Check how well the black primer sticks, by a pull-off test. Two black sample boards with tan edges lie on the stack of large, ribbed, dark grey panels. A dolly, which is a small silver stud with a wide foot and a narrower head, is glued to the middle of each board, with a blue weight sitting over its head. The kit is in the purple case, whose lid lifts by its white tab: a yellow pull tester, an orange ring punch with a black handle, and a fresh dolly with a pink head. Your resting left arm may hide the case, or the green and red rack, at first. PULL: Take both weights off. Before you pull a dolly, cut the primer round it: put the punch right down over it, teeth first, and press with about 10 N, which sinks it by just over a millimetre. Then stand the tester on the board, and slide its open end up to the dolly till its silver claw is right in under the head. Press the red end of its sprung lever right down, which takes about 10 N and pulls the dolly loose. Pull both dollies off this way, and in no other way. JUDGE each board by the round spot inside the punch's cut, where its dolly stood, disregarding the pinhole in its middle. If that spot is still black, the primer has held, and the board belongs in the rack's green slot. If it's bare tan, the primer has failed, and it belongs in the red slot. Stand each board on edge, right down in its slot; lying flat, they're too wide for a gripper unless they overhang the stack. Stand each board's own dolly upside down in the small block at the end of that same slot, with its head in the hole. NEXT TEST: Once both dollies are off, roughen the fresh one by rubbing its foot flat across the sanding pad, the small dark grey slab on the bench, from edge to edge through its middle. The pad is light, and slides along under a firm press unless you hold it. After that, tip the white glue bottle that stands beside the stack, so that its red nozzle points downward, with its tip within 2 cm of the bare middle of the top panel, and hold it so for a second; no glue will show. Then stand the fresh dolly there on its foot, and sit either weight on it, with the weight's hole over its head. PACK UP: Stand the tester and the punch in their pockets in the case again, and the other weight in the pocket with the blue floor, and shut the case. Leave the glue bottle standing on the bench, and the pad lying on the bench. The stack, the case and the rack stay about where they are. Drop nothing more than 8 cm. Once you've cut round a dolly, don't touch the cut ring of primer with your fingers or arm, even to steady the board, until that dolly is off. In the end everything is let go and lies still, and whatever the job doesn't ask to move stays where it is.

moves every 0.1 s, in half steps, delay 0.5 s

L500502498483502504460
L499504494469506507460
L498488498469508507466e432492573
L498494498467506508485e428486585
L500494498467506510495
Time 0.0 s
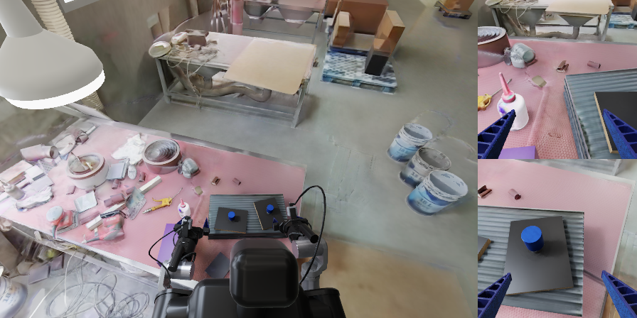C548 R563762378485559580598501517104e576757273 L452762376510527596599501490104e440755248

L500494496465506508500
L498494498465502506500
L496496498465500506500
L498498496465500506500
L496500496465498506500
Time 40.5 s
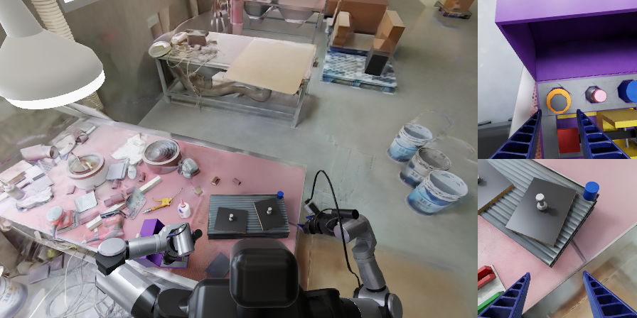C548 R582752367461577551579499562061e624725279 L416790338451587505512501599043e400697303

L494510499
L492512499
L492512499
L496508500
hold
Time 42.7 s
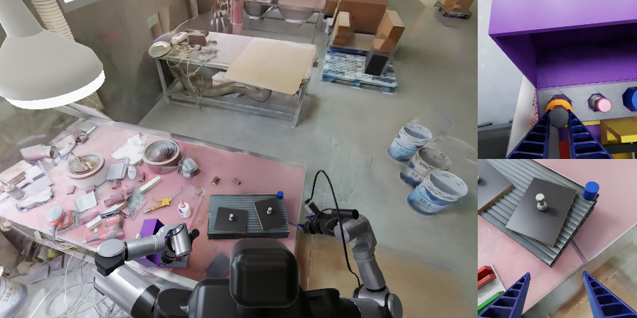C548 R582752367461577551579499562061e624725279 L414790338451587504511502599020e399694301

L523408515502538500490
L536424520502538498490
L546434523502536500490
L553452526502536500490
L561468531504534500490
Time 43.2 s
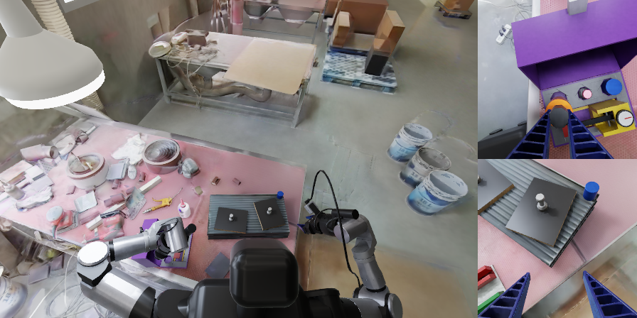C548 R582752367461577551579499562061e624725279 L415765339453587514533503594020e396682296

L546480521502524500490
L548488521500522500490
L557494526500524500490
L559494529502524498490
L559494529502524500490
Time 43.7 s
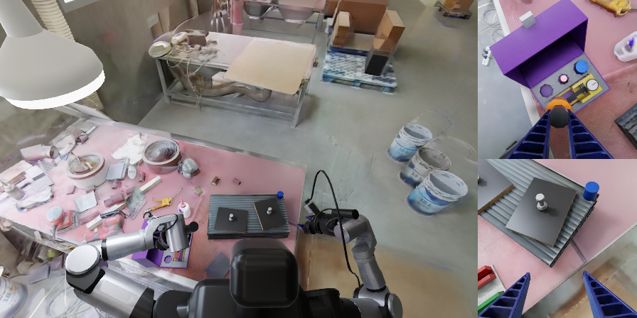C548 R582752367461577551579499562061e624725279 L428751344461587529562502578020e397676296

L565496529502526500490
L563498529502524500490e532494538
L561498529500524500490e533490534
L563496531500526500490
L563496529500524500490
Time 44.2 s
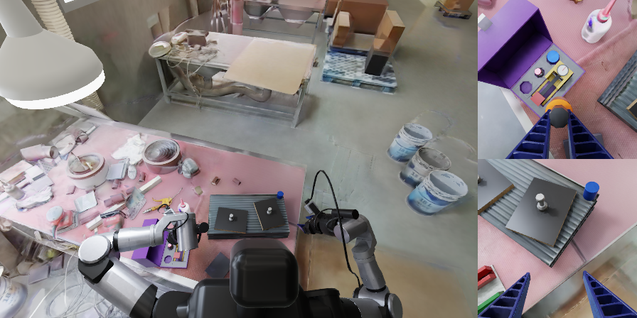C548 R582752367461577551579499562061e624725279 L442750350469587537578501562020e402677304

L563498529502524500490
L563498531502524500490
L561498527500524500490
L563496529500524498490
L565496531502524498490
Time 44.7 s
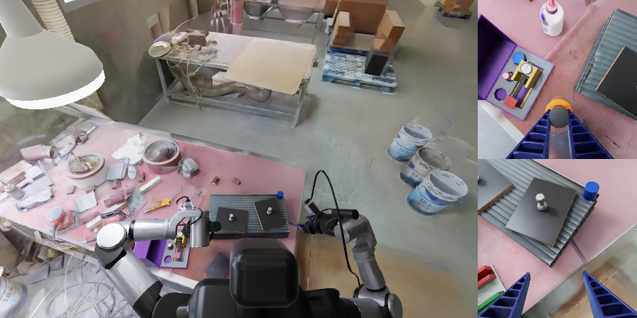C548 R582752367461577551579499562061e624725279 L459750357478588543591502542020e410678314

L563496531502524500490
L563498529500524500490
L563498529500524500490
L561496529502524500490
L563496529502524498490
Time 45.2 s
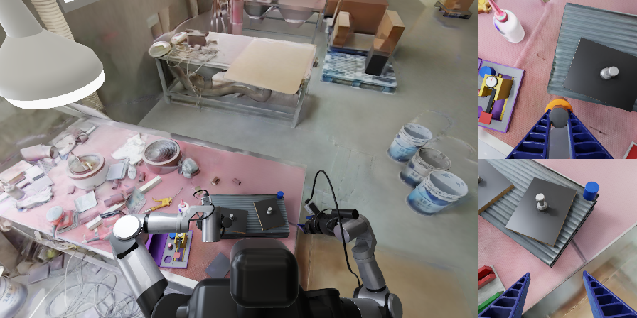C548 R582752367461577551579499562061e624725279 L476750365490587548598501519020e419680321

L563498529500524498490
L561498531500522500490
L563496531500522500490
L565496529500524500490
L561496529502524498490
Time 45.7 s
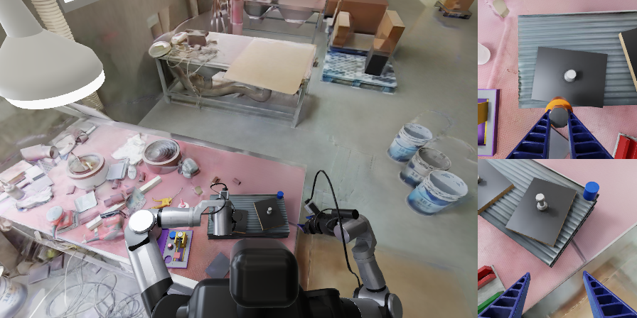C548 R582752367461577551579499562061e624725279 L493750372501587549600501495020e429682326

L561496529502524498490
L563498529500524500490
L563496529500522500490
L563494531500522498490
L565494531500524498490e552518506
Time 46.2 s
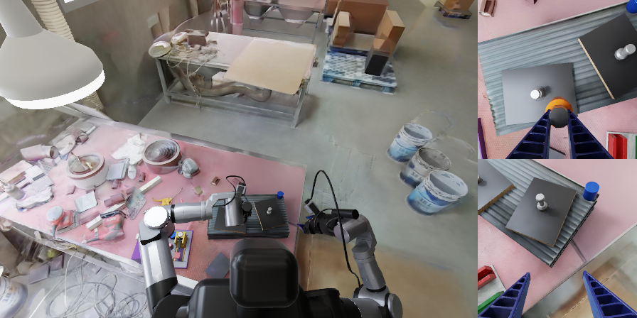C548 R582752367461577551579499562061e624725279 L510750379513587547596501472020e439684330

L561496531500522498490e554520504
L561500529500520498490
L559498529500520500490
L553494526500518500490
L536494522500512498490
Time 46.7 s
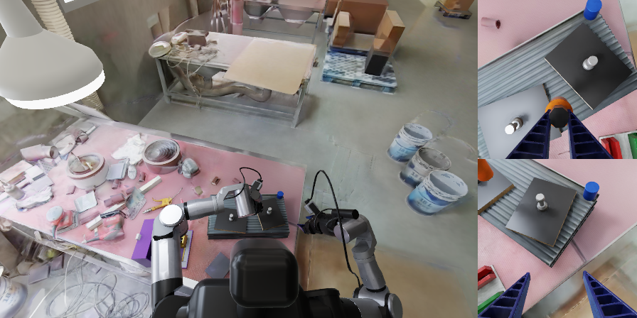C548 R582752367461577551579499562061e624725279 L527749386524587543586502449020e452686332

L526504517500510498490
L523510513500510498490
L521510508500510498490
L517508510500508500490
L513508507498506500490
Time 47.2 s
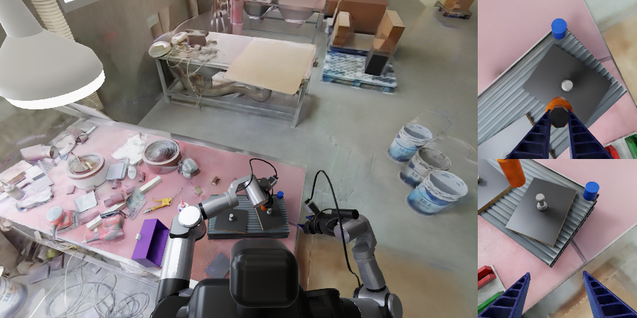C548 R582752367461577551579499562061e624725279 L541750392531587537575501434020e466689332

L511504507500504498490
L511504507500504498490
L513506506500506500490
L511504505500504500490
L508500505
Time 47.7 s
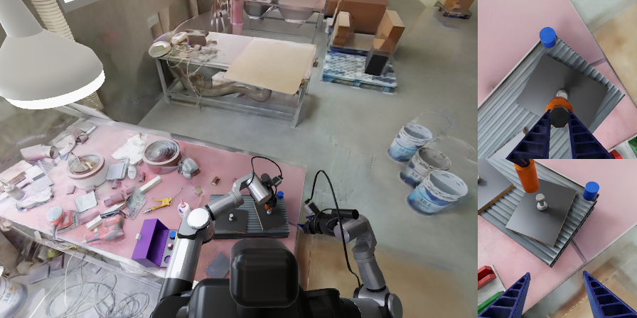C548 R582752367461577551578499562061e624725279 L546753394535587534568501427020e473691331

L504498502
L502496502
L502496500
L502496500
L502496500
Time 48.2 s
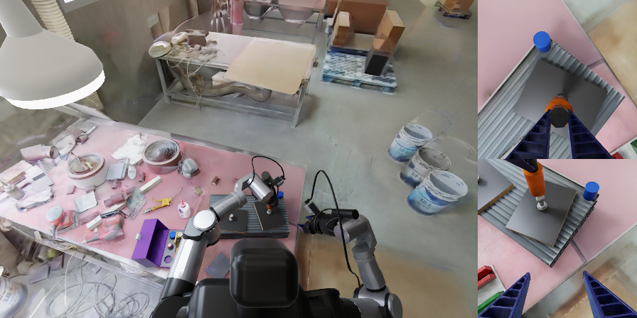C548 R582752367461577551578499562061e624725279 L549755395536587533565501424020e477692330

L502496500
L502496500
L502496500
L502496500
L502496500
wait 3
L500504500
L502510498
L502514498
L500516498
L500518498
L498516500
L498516498
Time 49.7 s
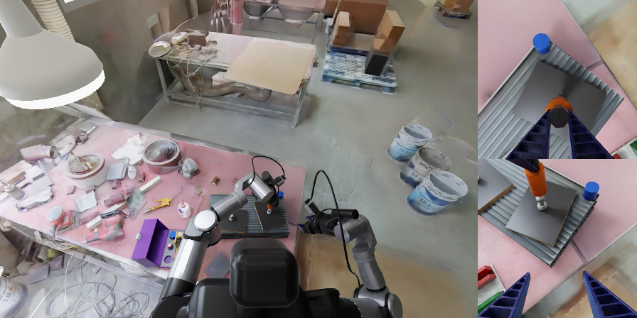C548 R582752367461577551578499562061e624725279 L549754396537587533565501424020e478692330

L498518500
L498516500
L498516500
L498518500
L498516498
